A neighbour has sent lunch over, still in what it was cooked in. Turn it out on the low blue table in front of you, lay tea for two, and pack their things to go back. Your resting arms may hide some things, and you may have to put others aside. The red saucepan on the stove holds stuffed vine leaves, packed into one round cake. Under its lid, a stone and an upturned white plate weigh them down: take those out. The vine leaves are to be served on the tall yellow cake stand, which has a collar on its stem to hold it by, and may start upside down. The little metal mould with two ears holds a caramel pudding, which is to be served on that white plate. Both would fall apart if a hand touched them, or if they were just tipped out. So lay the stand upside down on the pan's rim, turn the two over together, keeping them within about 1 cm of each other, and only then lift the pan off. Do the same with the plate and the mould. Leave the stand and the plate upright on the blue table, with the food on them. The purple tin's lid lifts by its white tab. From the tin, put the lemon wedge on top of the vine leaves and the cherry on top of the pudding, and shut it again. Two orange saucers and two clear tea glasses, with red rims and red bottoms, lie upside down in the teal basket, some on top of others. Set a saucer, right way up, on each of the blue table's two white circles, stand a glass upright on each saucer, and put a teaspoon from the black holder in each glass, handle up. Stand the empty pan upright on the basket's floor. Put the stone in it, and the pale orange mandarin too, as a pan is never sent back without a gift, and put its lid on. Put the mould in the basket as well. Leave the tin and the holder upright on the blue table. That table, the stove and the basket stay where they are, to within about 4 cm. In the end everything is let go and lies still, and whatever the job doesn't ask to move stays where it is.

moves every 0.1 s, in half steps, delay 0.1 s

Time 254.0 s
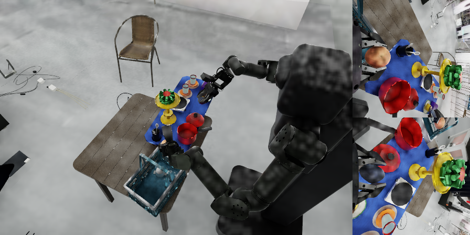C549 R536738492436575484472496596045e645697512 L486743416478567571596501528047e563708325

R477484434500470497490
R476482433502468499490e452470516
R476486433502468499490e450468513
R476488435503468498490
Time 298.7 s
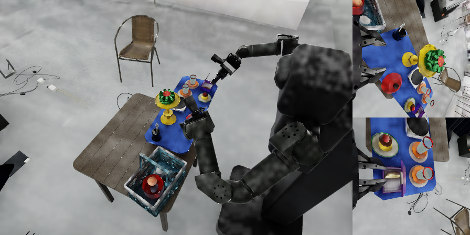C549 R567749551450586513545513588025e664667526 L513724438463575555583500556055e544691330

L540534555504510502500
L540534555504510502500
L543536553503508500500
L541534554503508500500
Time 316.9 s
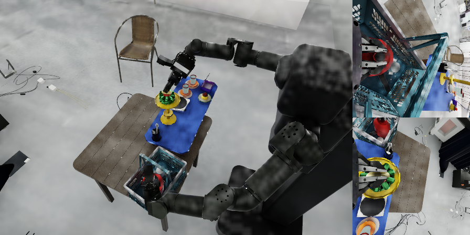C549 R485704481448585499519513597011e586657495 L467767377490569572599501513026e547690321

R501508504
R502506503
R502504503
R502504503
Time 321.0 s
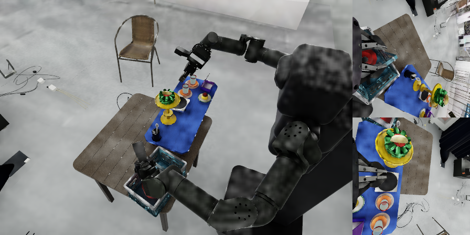C549 R509706507449586507528509596009e609664516 L461723380474568568592497539039e549671303

R540524552 L526504573504476495500
R540524552503504500500 L524502575504474495500
R543524553503506500500 L524502575505476494500
R542524551502506499500 L524502575506476495500
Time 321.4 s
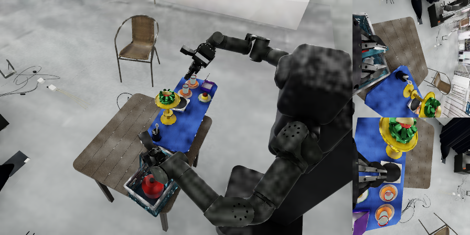C549 R518711519450586510532507594009e619666521 L465724395462568562581492558039e548676307

R543524553502506499500 L523504573506474495500e499554541
R542524551502506499500 L526508573505474494500e500560550
R541524554502506499500 L525510576507474492500
R540524552503504500500 L523514573505476494500
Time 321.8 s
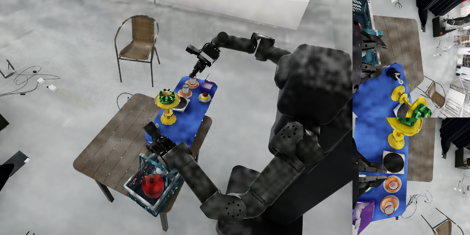C549 R526716528451586513535506593009e626666524 L469726406453568556569489572039e547684314

R540524552503506500500 L522514569505476494500
R542524551502506499500e535508506 L518514559506478495500
R542524551502506499500 L514514552506480495500
R542524551 L512512542505484496500
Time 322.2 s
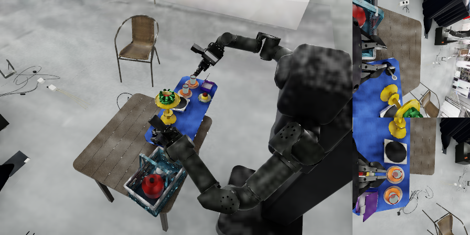C549 R535721540452586517539504592009e635667526 L472729419445569548553485583039e548694325

R543524553502504499500 L511510537505486496500
R543524553503506498500 L509508528502488496500
R541524554503506498500 L508508527502490496500
R540526552502506499500 L504504522503492498500
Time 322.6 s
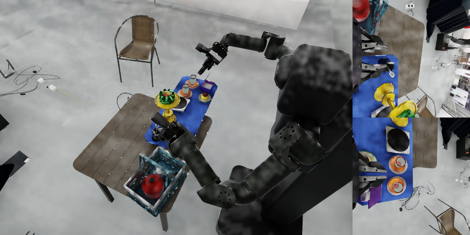C549 R542725549453586519542503591009e641667527 L474731424443569544546483587039e549698330

R543526553502508499500 L506506521503492498500
R539530548503506498500 L505506519502492499500
R533532543503504498500 L506508521502492499500
R526538528 L507508520502492499500
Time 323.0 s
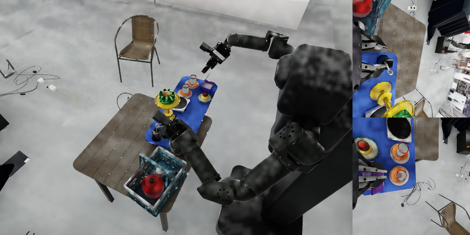C549 R549730559454586523545501589009e646666528 L474732428441569541541482589039e550700334

R523540517 L506508518502494496500
R526540501 L504504512
R530536490 L501500504
R534536482 L500496503
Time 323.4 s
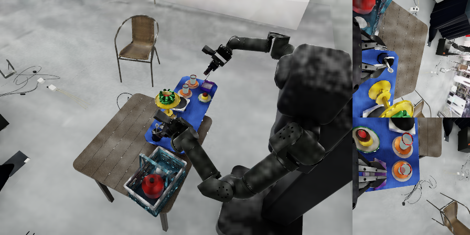C549 R555738561454586523546501589009e650666527 L476733430440570540538481591039e551702337

R537538482 L498496501
R532540483 L498496501
R526540485 L500496503
R519536488 L500496503
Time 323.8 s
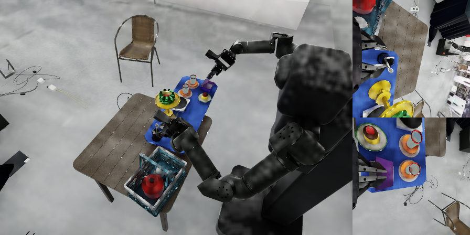C549 R560744559454586524546500589009e655666527 L476733430440570540538481591039e551702337

R514532492 L498496501
R509526496 L497498502
R508524497 L497498502
R505522496 L498496501
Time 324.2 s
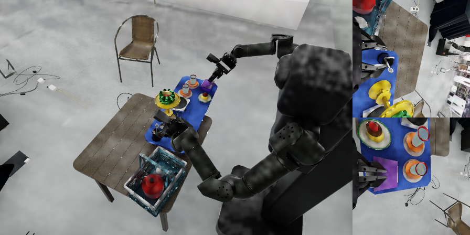C549 R562750558454586523546500589009e657667527 L476733430440570540537481591039e551702337

R503522498 L500496503
R499514496 L500496503
R499514496 L498496501
R499516496 L498496501
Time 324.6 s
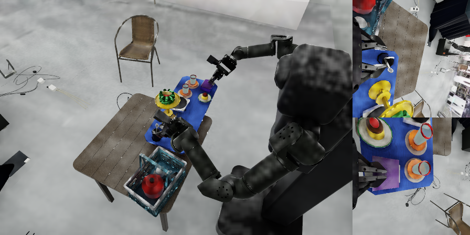C549 R563752558455586524546500589009e657668527 L476733430440570540538481591039e551702337

R500516497 L500496503
R499514496 L498496501
R498512497
R498510497
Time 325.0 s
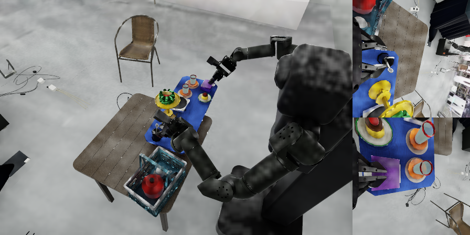C549 R563755558455586524546500589009e656669527 L476733430440570540538481591039e551702337

R498506497
R498502497
hold
hold
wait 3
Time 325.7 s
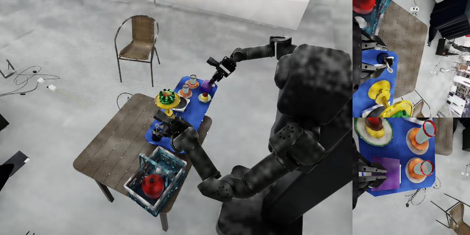C549 R563755557455586523546500589009e656669526 L475733430440570540537480591039e551702337

hold
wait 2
R501504502
R501506502
R500508500
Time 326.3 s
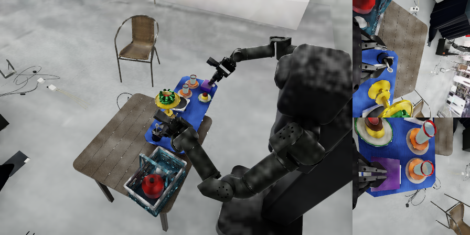C549 R563756557455586523546500589009e656670526 L475733430440570540537480591039e551702337

R500510500
R500508500
R502508499
R500500500
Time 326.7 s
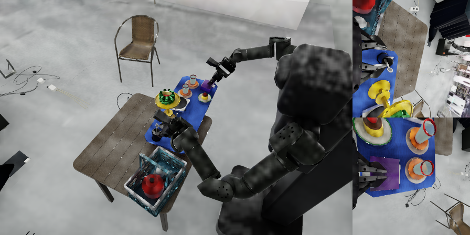C549 R562756558454586523546500589008e655670526 L475733430440570540538480591039e551702337

hold
R500498500
hold
hold
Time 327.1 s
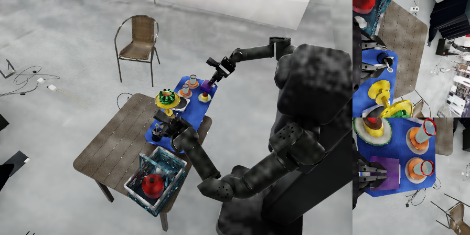C549 R562756558455586523546500589008e655670526 L475733430440570540538480591039e551702338

hold
R502490499 L496504505
R505482496 L493508508
R510464497 L484516512
R513452497 L479524516
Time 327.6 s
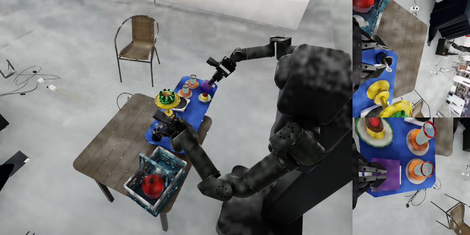C549 R563754557455586523546501589008e656669527 L474733431440569540537480591039e550701339

R510458500 L481524517
R507468500 L482522516
R506484501 L485520514498500501500
R502492503 L486518511
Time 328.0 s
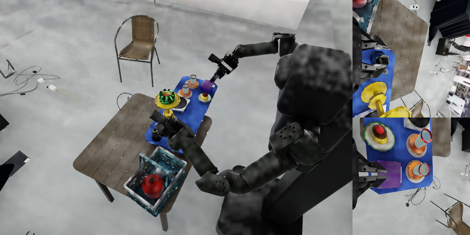C549 R565748556455586523546500589008e659665527 L469738435440569540537480591039e549701343

R500496503 L490516510
R500496503 L489514508
R500496503 L490514507
L492514506
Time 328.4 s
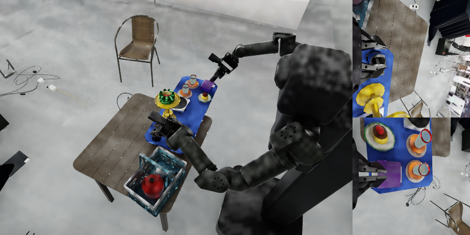C549 R565748556455586523546500589008e660665527 L467740436440569540537480591039e548700346

L495510504
L495510504
L494512505
L496510505
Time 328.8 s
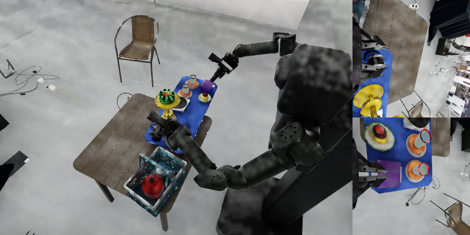C549 R565747556455586523546500589008e660664527 L466742437440569540537480591039e548700347

L498508504
L497508502
L498506501498500501462
L500504500498500501462
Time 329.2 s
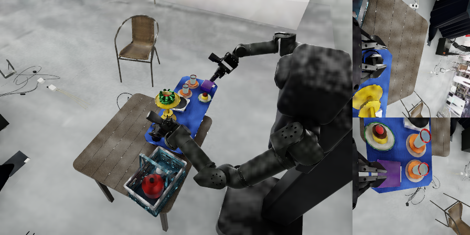C549 R565747556455586523546500589008e660664527 L465743438440569540537480591033e548700348

L503504500500500500474
L503504500500500500494
L503504500
L503504500
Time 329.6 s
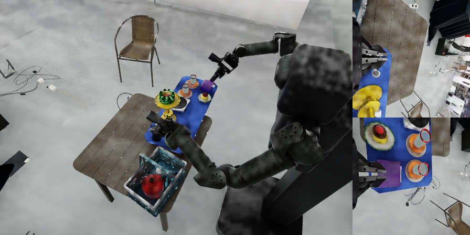C549 R565747556455586523546500589008e660664527 L465743438439569540537480591005e548700348

L503504500
L502504499
L502504499
L502504499
L502504499
L502504499
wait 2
R501500494501498504540 L502496499
R501498492500496507540 L502490499
R510498480498492511540 L500472497
R510496470496490518533 L498454497
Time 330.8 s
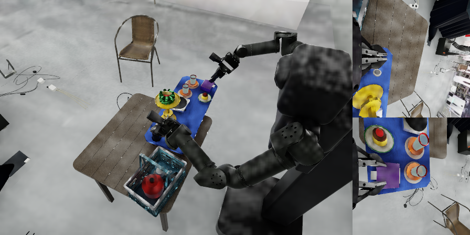C549 R564746555450584522544503590043e662662527 L466742438440569540537480591005e548699348

R515496461495486524521 L496434498
R516496452495484526510 L500426500
R520496450495484526500 L511430504503500500497
R520498447495482526500 L523438507506500498497
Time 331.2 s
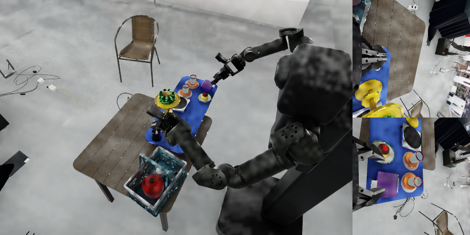C549 R564742547432572513533514593069e670656526 L467732438440570540537480591005e546698347

R517502457496486521500 L529458508512502493497
R516504468495490514500 L528476507517504489497
R512500473497490512500 L527486502517504487497
R511500474498492514500 L527486502517504487497
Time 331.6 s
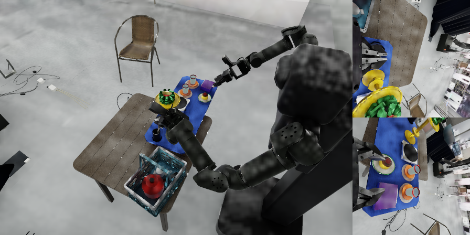C549 R566740539420560504521521595069e673652525 L473724441445569547538470588005e547699346

R511498462496488521500 L540482507522504486497
R514494452495484526500 L557478512527506482497
R517494449493482528500 L565480513530506480497
R517496447493482528500 L563482510528506481497
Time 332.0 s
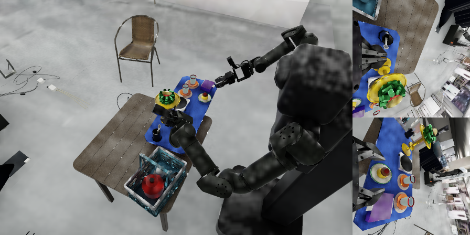C549 R566737532411545495507526596069e674652525 L483721443456566561537452579005e551703342

R516496448495484529500 L564486509528506481497
R514496446492484529500 L567486509528506481497
R514496446492482529500 L569490508527506482497
R513496447495482529500 L569490508525506481497
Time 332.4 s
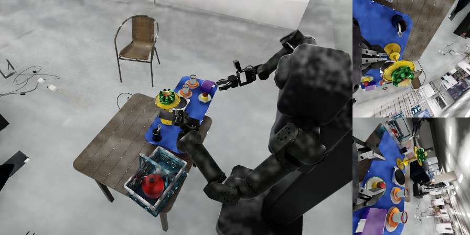C549 R568733521404523481489530595069e674658525 L497717446468557575533432566005e559708338

R513496447495482529500 L570492509527506479497
R513494447493482530500 L568490511528506481497e555532493
R513492447493484530500 L568492511528506481497
R510494447493484530500 L570490512527506479497
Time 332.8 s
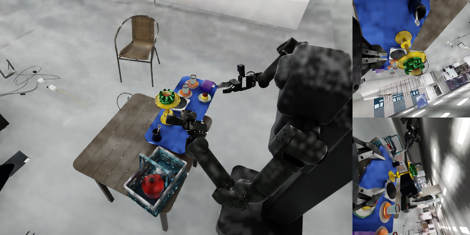C549 R570729510406496467467528590069e672670523 L513715449480543588524415547005e569715336

R510492447493482530500 L568490513527506479497
R510492450493484530500 L568488516528506481497
R510490450493484530500 L563488517525506481497
R508490448493484530500 L561488517524506482497
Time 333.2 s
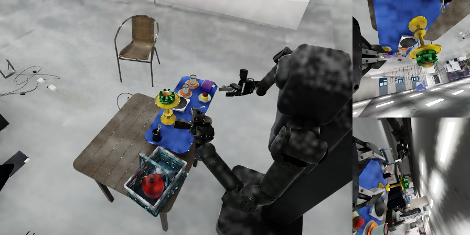C549 R572726501413476457452523585069e669680520 L525713452489530595515406531005e578719335

R508488448494484532500 L551488517521504484497e528508491
R508486448493482533500 L547492515517504487497e522504489
R505486454493484530500 L540496512513504490497
R500486457493486528500e488552464 L533496510511504492497
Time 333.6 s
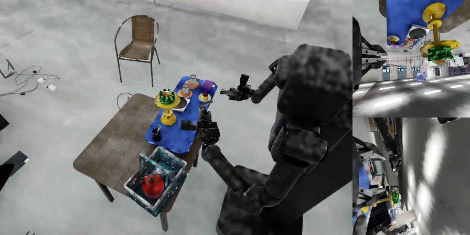C549 R573723490428455448437513576069e665692514 L535711455494517598506402517005e584721334

R496486462496488521500e491542469 L527492509511502492497
R494486469497492515500 L524492509510502493497
R493488475497496510500 L522494506508502494497e499496486
R490488477498498507500 L519494505509502496497e494494482
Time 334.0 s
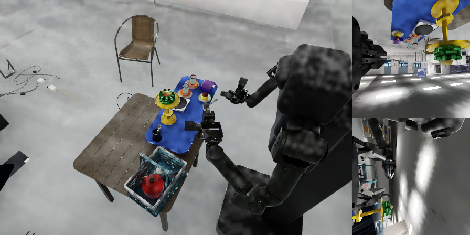C549 R573720483439444444430506571069e663699510 L540710457496510599501401510005e588722335

R488488481 L519498505506504498497
R489490483 L518496507506502495497
R492492483 L514496505506502495497
R493492485 L514496505505502496497
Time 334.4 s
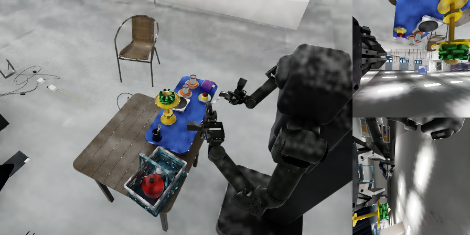C549 R570717480440443444429505571069e661700509 L544709459498504600498400504005e588721333

R494494489 L510498503
R494494489 L506498501e492496489
R492494489 Le485494487
R493494490e506504495
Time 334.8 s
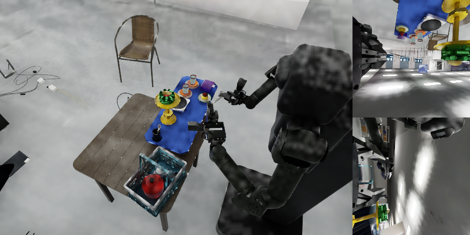C549 R569716478440443444429505571069e661700509 L546709459499504600497400504005e588721332

R495496494e508504494 L498496501
L498496501
R502502496 L498496501
R501504494 L497496500
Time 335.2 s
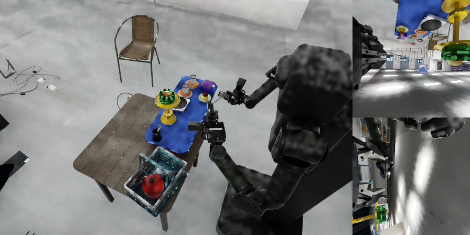C549 R568715478440443444429504571069e661700509 L546709459499504600497400504005e587721332

R499504496 L497496500
R500502497
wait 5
R498498494
R493494490
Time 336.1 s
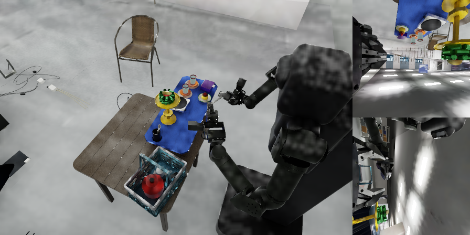C549 R568715477440443444429505571069e661700509 L546708459499504600497400504005e587721332

R487486483
R480480477
R481480479
R484482482
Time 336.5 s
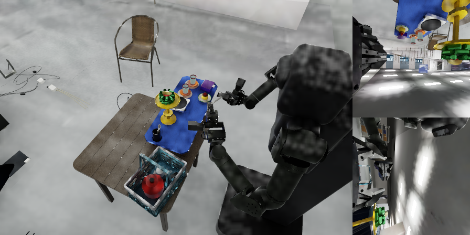C549 R566712474440443444429505571069e661700509 L546708459499504600497400504005e587721332

R486486485
R487488487
R487488487499500498500
R487488487
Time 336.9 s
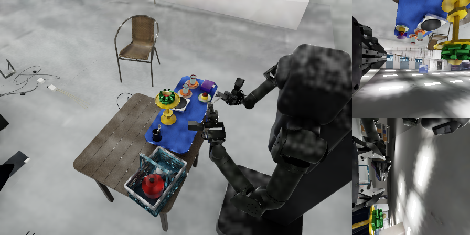C549 R563709471440443444430505571069e659700509 L546708459499504600497400504005e587721332

R489490486
R489490488
R491492492
R492492493
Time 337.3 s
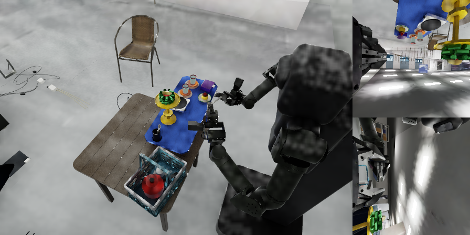C549 R561707469440443444430506571069e659700510 L546708459499504600497400504005e587721332

R496496495498500501460
R498498497498500501460
R499500498500500500460
R500500500500500500460
